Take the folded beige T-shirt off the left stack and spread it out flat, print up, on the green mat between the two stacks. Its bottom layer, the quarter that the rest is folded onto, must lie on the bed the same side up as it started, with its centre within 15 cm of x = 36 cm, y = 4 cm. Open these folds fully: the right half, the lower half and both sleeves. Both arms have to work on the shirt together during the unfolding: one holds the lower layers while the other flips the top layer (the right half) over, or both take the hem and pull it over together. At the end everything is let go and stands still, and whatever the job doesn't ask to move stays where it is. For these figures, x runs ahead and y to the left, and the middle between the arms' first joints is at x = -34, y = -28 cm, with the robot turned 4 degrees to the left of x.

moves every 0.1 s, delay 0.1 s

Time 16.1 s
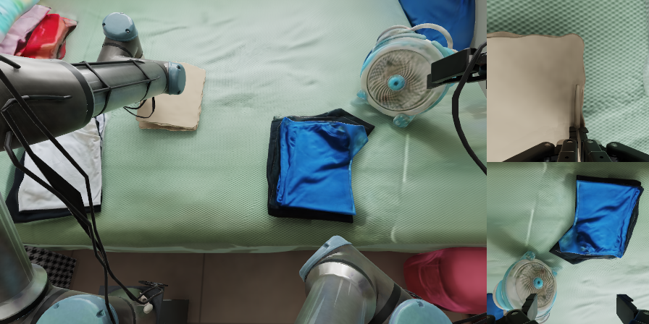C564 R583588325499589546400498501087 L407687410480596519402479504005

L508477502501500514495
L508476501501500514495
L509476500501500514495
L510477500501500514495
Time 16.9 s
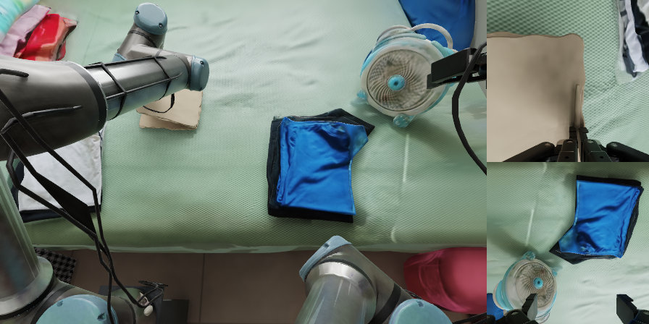C564 R583588325499589546400498501087 L412676411459589520410457504005

L513478499501500514495
L511482499501500512495
L508487500501500509495
L505491500501500506495
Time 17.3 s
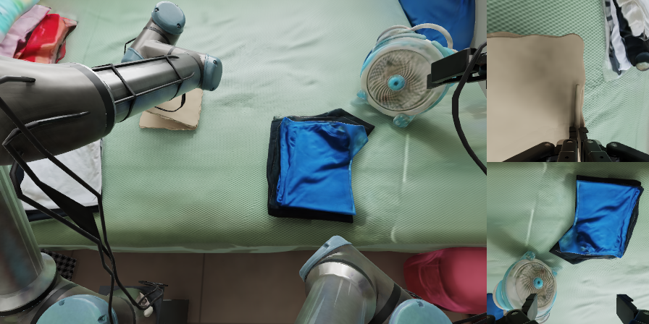C564 R583588325499589546400498501087 L415672410449583521415447504005

L503495500501500503495
L501497500
hold
hold
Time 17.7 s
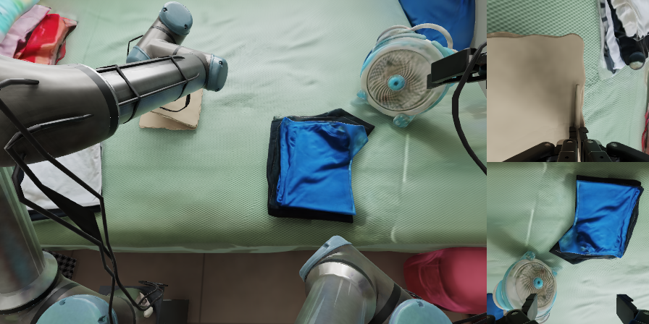C564 R583588325499589546400498501087 L416670411446581521417444503005

L504495499500500503495
L507491499500500507495
L511487499500500510495
L514484499501500512495
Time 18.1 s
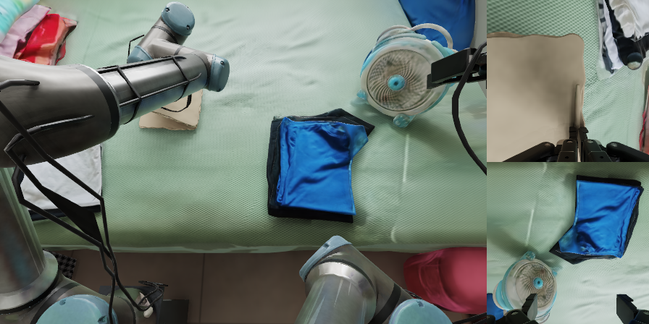C564 R583588325499589546400498501087 L416669410444580521419442503005

L515483499501500513495
L517483499501500514495
L517483499501500514495
L518484500501500514495
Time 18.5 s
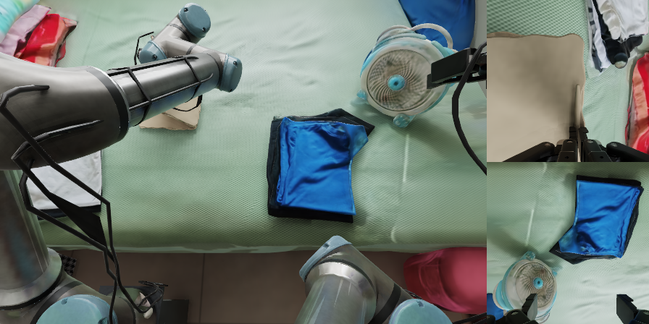C564 R583588325499589546400498501087 L420665410436573522425434502005

L518485499501500514495
L519486499501500514495
L519486499501500514495
L520487499501500514495
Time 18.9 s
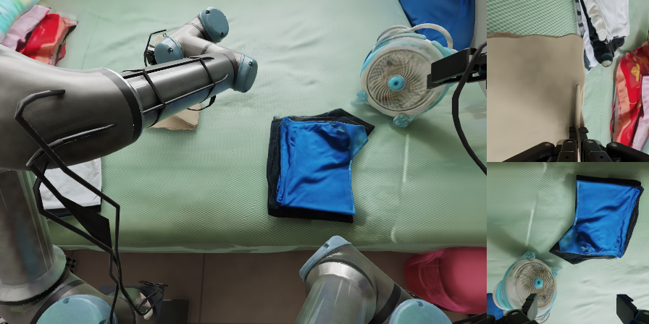C564 R583588325499589546400498501087 L424661410428565523433425502005

L520487499500500514495
L521488499500500514495
L521489499500500515495
L521489499501500515495
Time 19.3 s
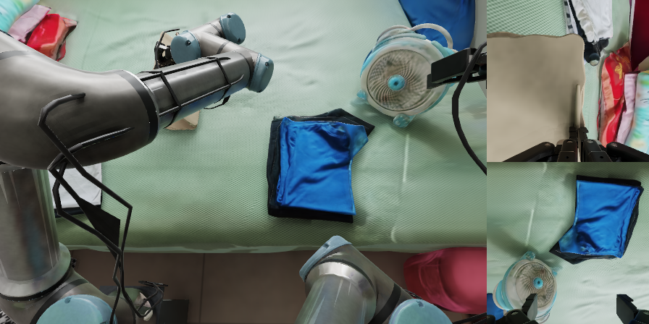C564 R583588325499589546400498501087 L429657409420556523443418501005

L522490499501500515495
L522491499501500514495
L523491499501500514495
L523492499501500514495
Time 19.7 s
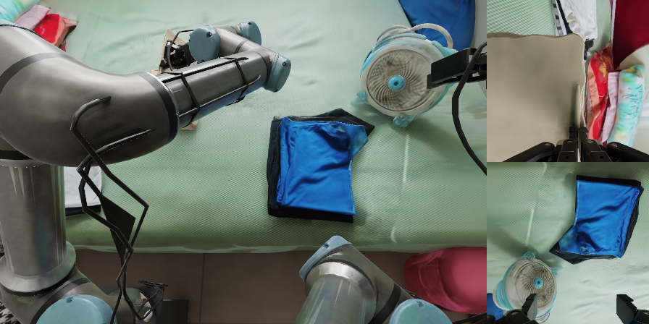C564 R583588325499589546400498501087 L434654409414546523453412500005

L523492499501500514495
L523493499500500514495
L523494499500500514495
L524495498500500514495
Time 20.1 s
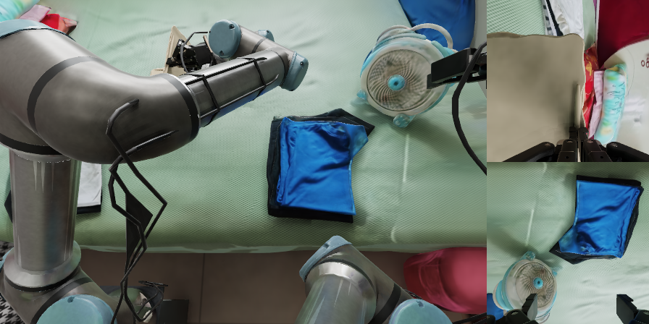C564 R583588325499589546400498501087 L440652409409535524464407500005

L524496498501500515495
L524496498501500515495
L524497498501500515495
L524497499501500514495
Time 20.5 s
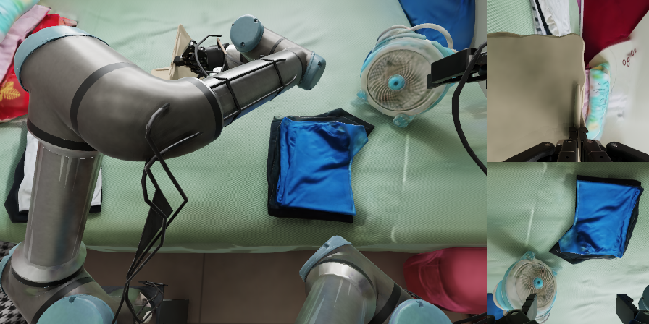C564 R583588325499589546400498501087 L445650408406524524475403499005

L524498499501500514495
L524499499501500514495
L525500498500500515495
L525500498500500515495
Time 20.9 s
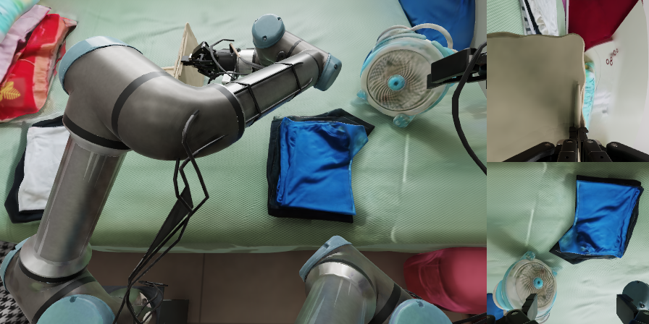C564 R583588325499589546400498501087 L451650408404513524487401498005

L525501498500500515495
L524502498501500515495
L524503498501500514495
L523503498501500514495
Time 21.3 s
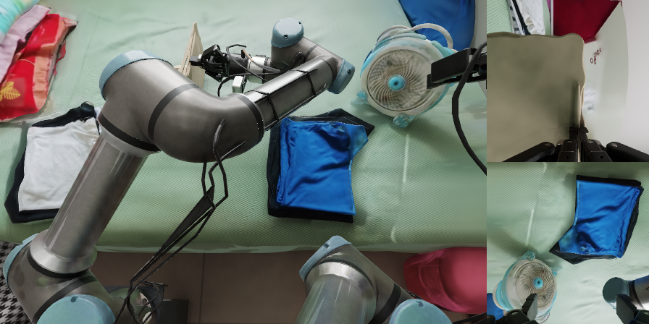C564 R583588325499589546400498501087 L457649408403501524499400497005

L520504498501500512495
L517503498500500510495
L513503498500500508495
L509503499500500506495
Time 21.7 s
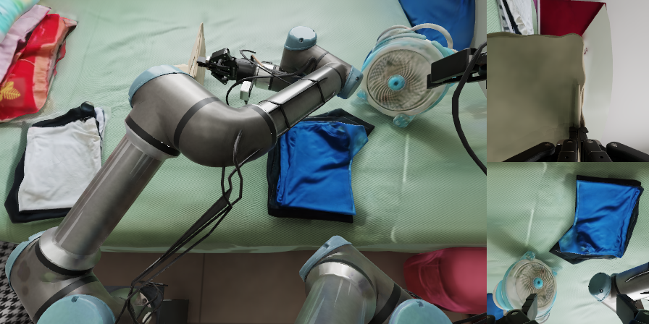C564 R583588325499589546400498501087 L462650408404491524509400497005

L506503499500500504495
L504503499500499503495
L503503499500499502540
L502502499500499502540
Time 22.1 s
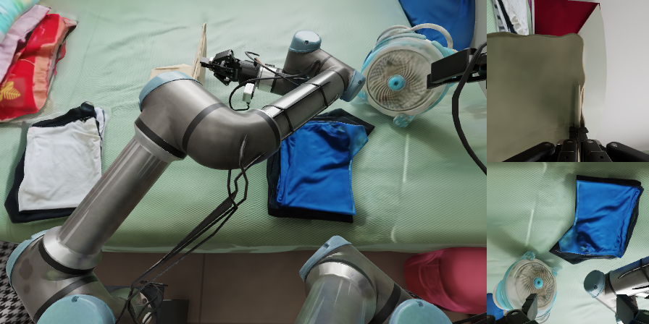C564 R583588325499589546400498501087 L464650407404487525513401496005

L501502499500500501540
L500502499500500501540
L500502499499500501531
L499502500499500501516
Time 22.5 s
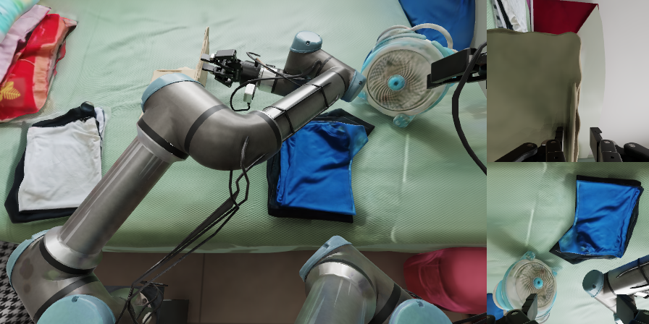C564 R583588325499589546400498501087 L465650407404486524513401496039

hold
hold
hold
hold
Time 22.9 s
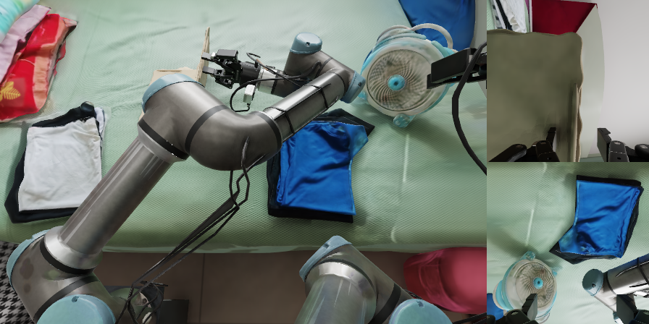C564 R583588325499589546400498501087 L465651407404485525514401497050

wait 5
L502500500501500499500
L504500499500500498500
L510502499500500493500
L515503498499500487500
L520504498499500480500
L523506498499500475500
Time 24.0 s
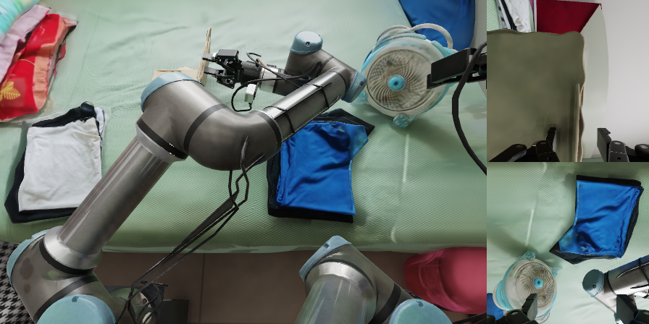C564 R583588325499589546400498501087 L466652407404490524509400497050

L524507498498500471500
L525508498498500469500
L525509498498500468500
L525511498498501467500
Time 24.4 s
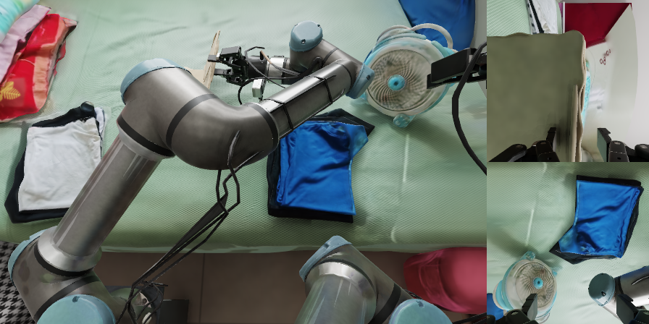C564 R583588325499589546400498501087 L471654407404512524487401498050

L524513498498501467500
L523514498498501468500
L522516499498501470500
L521516499498501472500
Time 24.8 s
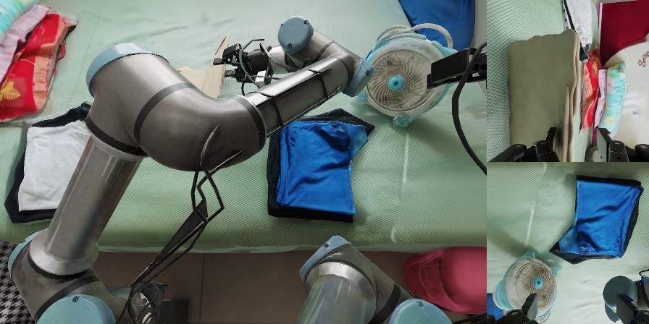C564 R583588325499589546400498501087 L477657406410538523461408500050

L520518499498500474500
L519518499498500475500
L519519499498500476500
L518519499499500480500
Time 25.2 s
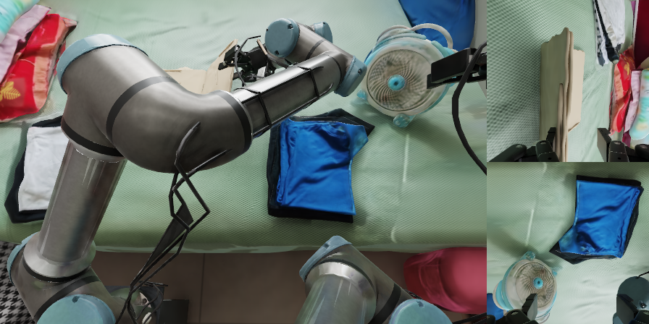C564 R583588325499589546400498501087 L481661406421557523442419502050

L517519499499500483500
L517519498499500486500
L516519498499500488500
L516519498500500489500
